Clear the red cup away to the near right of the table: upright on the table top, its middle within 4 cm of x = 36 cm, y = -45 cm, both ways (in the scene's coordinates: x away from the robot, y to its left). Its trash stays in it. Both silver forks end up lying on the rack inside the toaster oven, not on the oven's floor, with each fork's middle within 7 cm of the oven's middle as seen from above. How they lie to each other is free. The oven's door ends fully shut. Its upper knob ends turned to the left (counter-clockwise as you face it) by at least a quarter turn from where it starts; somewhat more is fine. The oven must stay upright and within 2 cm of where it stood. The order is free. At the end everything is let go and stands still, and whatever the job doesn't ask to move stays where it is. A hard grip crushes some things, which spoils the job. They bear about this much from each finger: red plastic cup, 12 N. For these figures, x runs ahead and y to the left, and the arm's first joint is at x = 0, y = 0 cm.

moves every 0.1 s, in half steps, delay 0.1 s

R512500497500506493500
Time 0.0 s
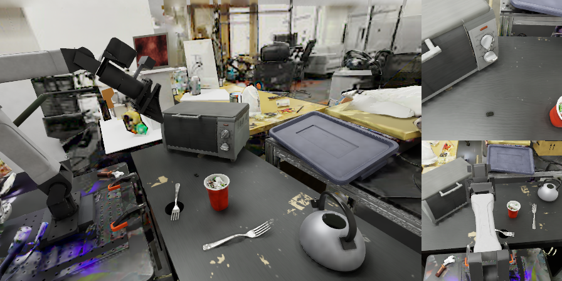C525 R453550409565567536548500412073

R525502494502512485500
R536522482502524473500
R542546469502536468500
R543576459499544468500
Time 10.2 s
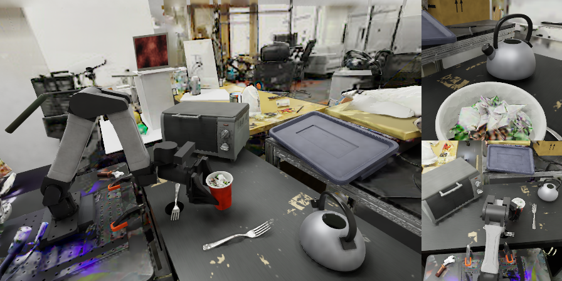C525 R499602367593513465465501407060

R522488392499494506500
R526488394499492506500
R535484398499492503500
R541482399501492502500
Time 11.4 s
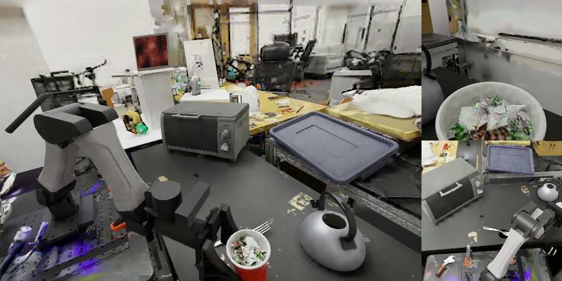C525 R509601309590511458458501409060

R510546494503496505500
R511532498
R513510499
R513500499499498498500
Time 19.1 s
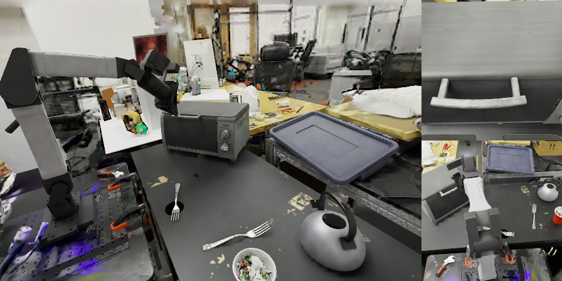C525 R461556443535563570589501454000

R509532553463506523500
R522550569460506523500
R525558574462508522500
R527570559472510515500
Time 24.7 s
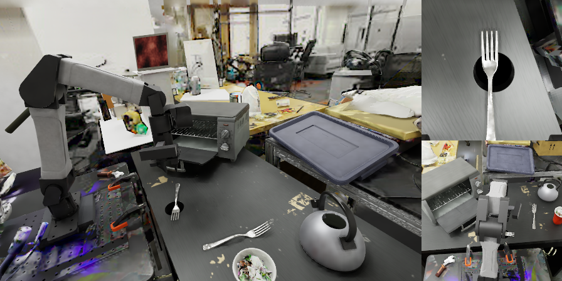C525 R457593394502599487400501493031

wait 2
R504512500501498497500
R513522499503498493500
R519552493503496493500
R523582488502496492500
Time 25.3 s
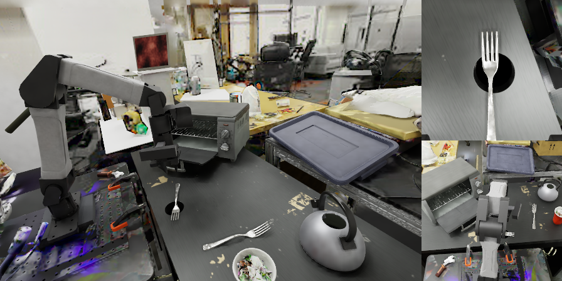C525 R458594393502599487400501493031

R520602483503496493500
R518604484503494493500
R520582490502494492500
R520562497504494491500
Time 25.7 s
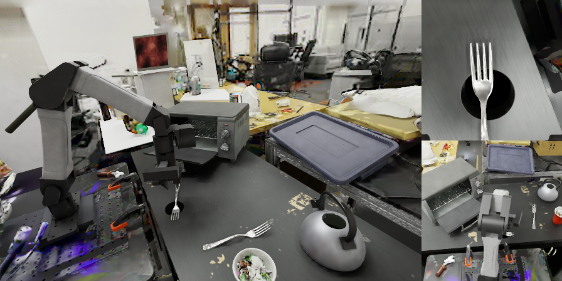C525 R456609390498599486400497495031

R518538503504494491500
R511524503502494492500
R508516502503494493500
R506512501501494494500
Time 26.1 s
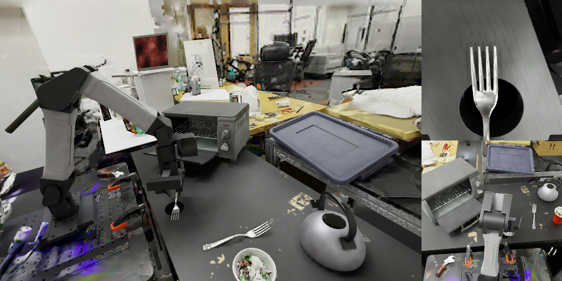C525 R457615390499599486400498494031

R506510501501494494500
R506508501502494496500
R503508501502494496500
R503508501502494496500
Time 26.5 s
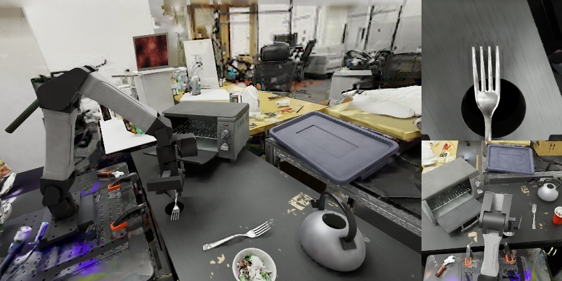C525 R458615390500599486400499493031

R503508501
R503504501
R504500502
hold
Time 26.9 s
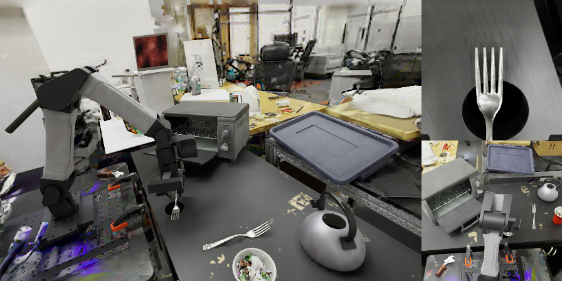C525 R458616389502599487400500492031

hold
hold
hold
R498500501501502502469
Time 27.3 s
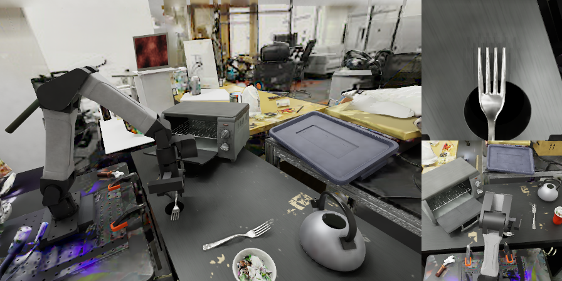C525 R458616390502599487400501491031

R498500501500502500469
R498498501500502500483
R498498501500502500494
R498500501500502500494
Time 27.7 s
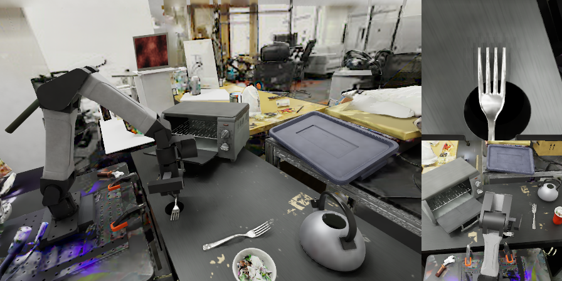C525 R458616390502599487400501491007

R498500501500502500494
R493490500500500504494
R486482500500500507494
R483452499500500507494
R482422502500500507494
R493378516507494496494
R516338533514490482494
R534318566530480458494
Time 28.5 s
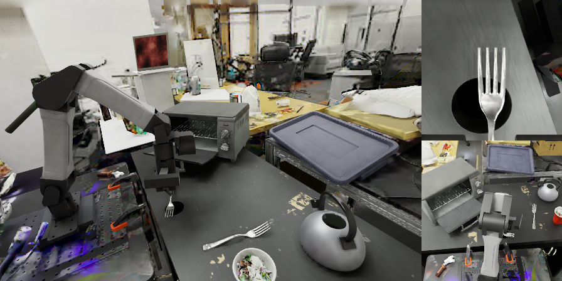C525 R456606390500599487400499491007

R539320596542468446494
R530344627549452434494
R534364649554442424494
R531394652555438418494
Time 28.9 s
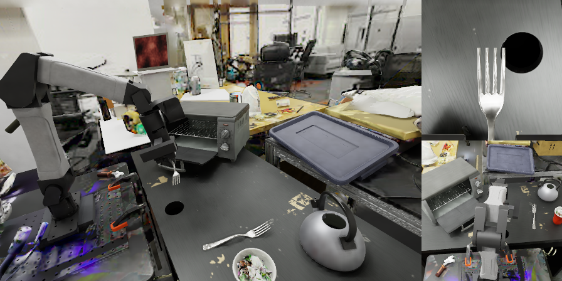C525 R461584404529595509407530478007

R527414648555436418494
R525430638552438421494
R526430632548440418494
R523426624545444418494
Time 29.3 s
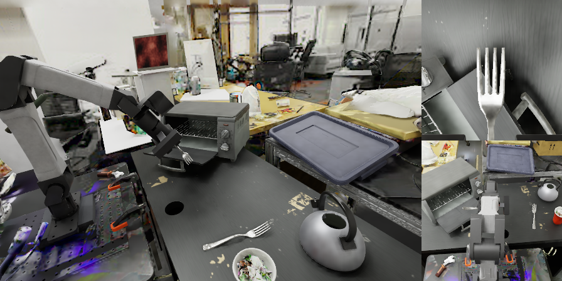C525 R461582423547578540429561465007

R521420621544444416494
R519428613542448420494
R516446605538450425494
R513474600530456439494
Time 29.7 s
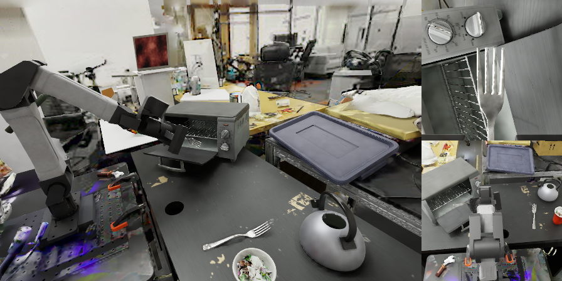C525 R463578439556552565461585466007

R514488598523462450494
R519488592519472462494
R525486586514480473494
R530470571511488476494
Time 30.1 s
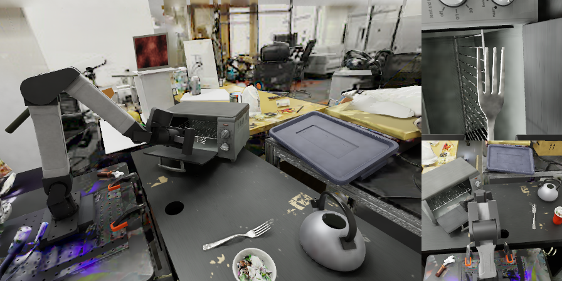C525 R463586450550543575474590466007

R533456560510492478494
R524452539509494480494
R520460528507496484494
R516470518506498487494
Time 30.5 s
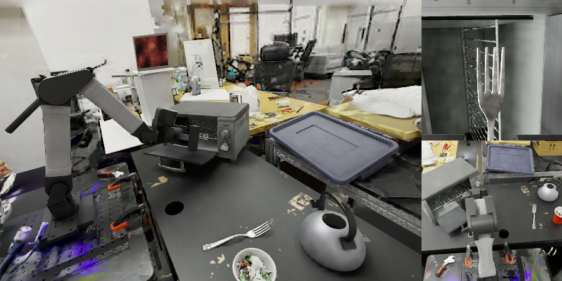C525 R466584456550538578479592468007

R513474518504498488494
R513474518504498488494
R513474518504498488494
R512476516505498490494
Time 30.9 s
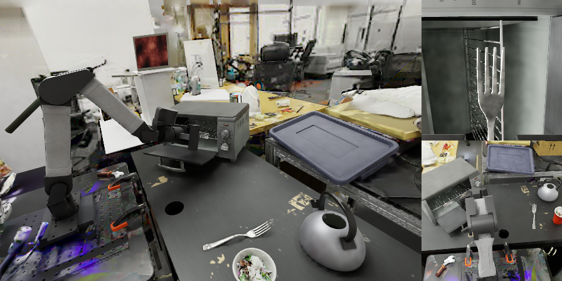C525 R466584456550537578480593468007

R509480511504498491494
R505490504
hold
hold
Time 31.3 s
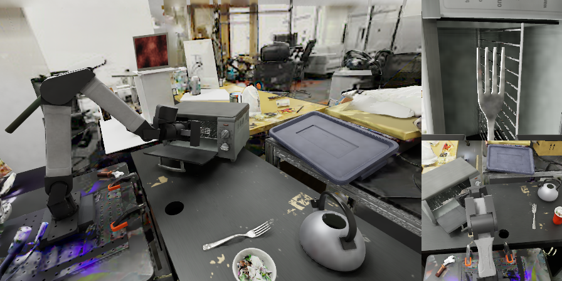C525 R468580458551533579485594470007

hold
R504504507499502503494
R508506514
R518510533
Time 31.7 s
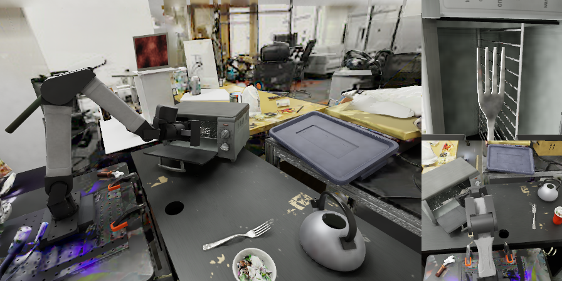C525 R468581459551533580486594470007

R527512547
R534516562
R536520565499506506494
R535524556499506506494
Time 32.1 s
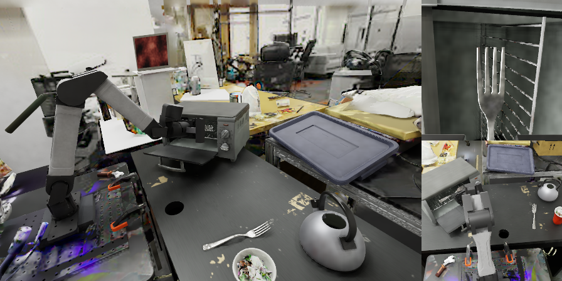C525 R472582469549531581489595470007

R531530546498508508494
R525534532496508509494
R522534524497508511494
R514530515497506511494
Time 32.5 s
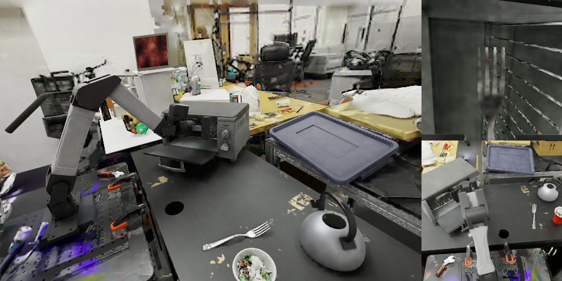C525 R476585477550531581490595470007

R510524508497506511494
R507518500497506511494
R506514499496506509494
R505512497496506509494
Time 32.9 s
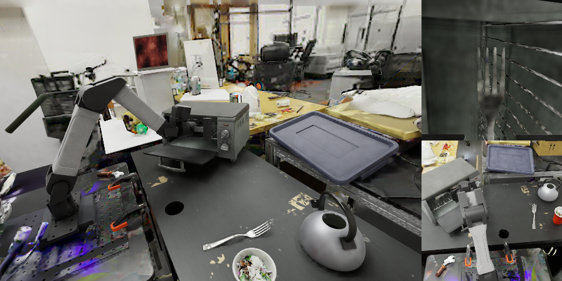C525 R477586479550531581490595470007

R502516496497506511494
R501518494496506512494
R501518494496506512494
R500518496495504510494
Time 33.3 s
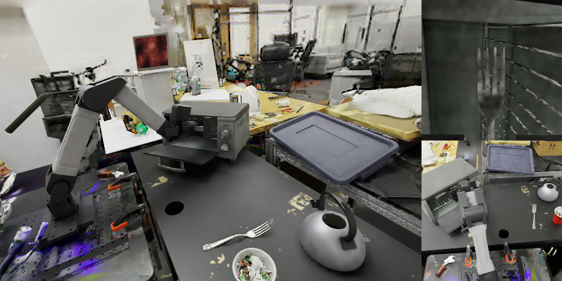C525 R477586479550531581489595470007

R500514496497504507494
R499508498
R499504498
hold
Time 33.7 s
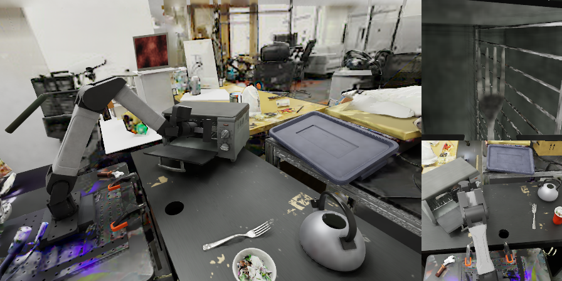C525 R477587478551534579485594470007

hold
hold
hold
hold
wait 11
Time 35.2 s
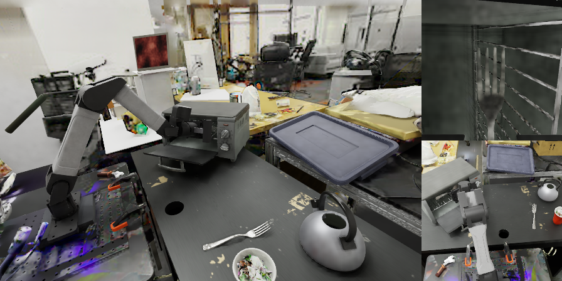C525 R477588478551534579485594469007

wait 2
R501496502500498500514
R501494502500498500514
R497492495500498500514
R495490489
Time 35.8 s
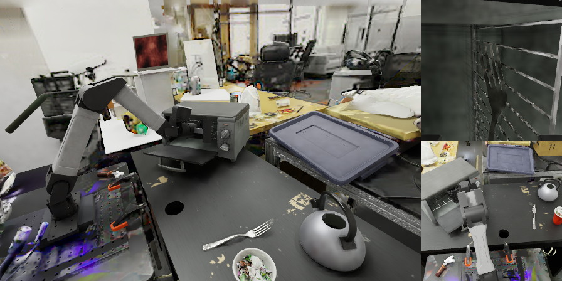C525 R477588478551534579485594469022

R484484470502498499500
R474476450
R452470419499496498500
R438464397497492499500
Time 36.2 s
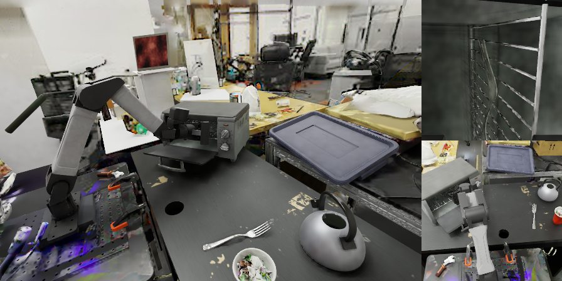C525 R473589473551535579484594469020

R442462373489494497512
R450460359481494496512
R474464349466496491506
R490472344452496487500
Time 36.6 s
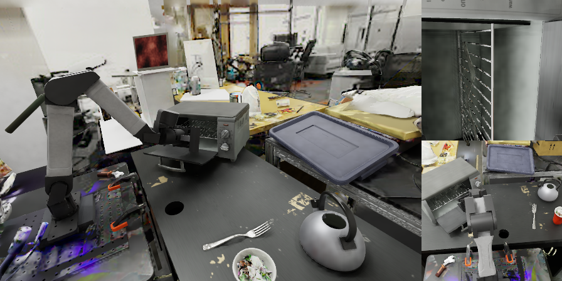C525 R467586450553542574483591462032

R508488339439496486500
R512508334430494490500
R521518334424490495500
R530510333424488495500
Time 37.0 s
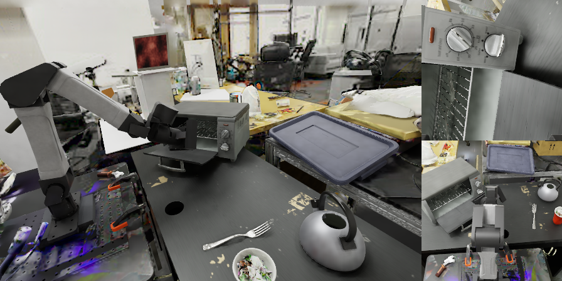C525 R471586425557558559487577437031

R535500330425484497500
R534504328424482503500
R530516328426478513500
R525532329427476522500
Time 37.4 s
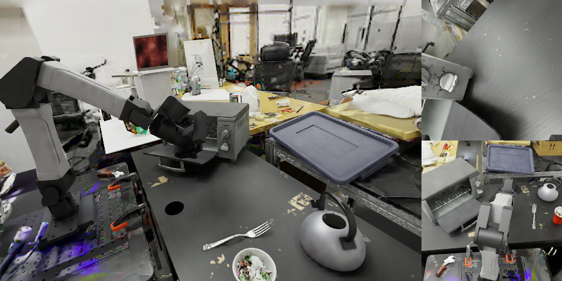C525 R481583402558570542492556418031

R515540328432472531500
R512536327437470535500
R511526333443468538500
R512520337449466539500
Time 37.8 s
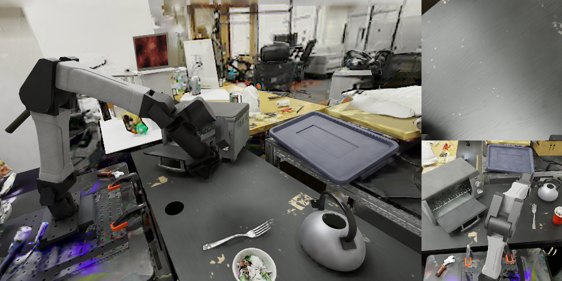C525 R490589377547585523496528404031

R509516353458466538500
R505514365465466538500
R499510390472472534500
R498506409479476530500
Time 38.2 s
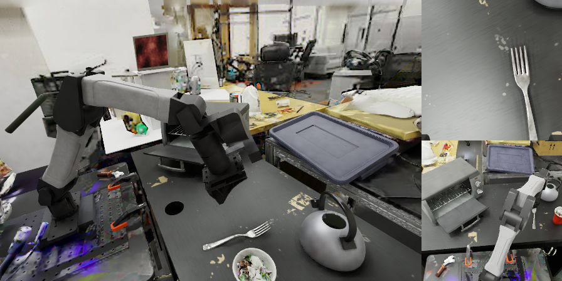C525 R499593352532594509507507400031

R495500439487484520500
R497494457491490512500
R488492477495494510500
R486490485495496508500
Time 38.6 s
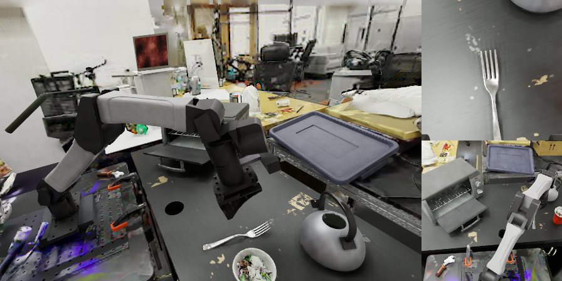C525 R502594344526596505513502401031

R485492491497496507500
R486492490499498506500
R489492490
R490492492
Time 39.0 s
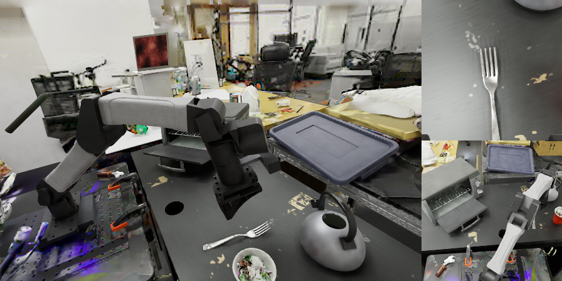C525 R501594344525597505513502401031

R493494493
R496496493
R497498495
R500498496
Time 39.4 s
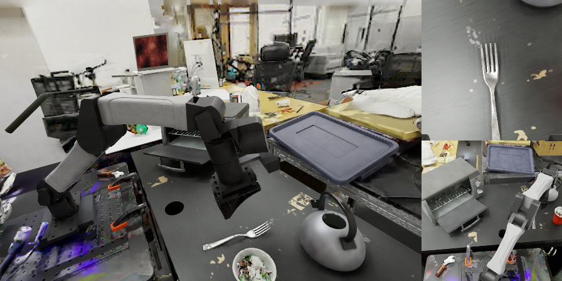C525 R500593344524597505514502401031

hold
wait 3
R511510498498498497500
R520520497499494494500
R527552497497490492500
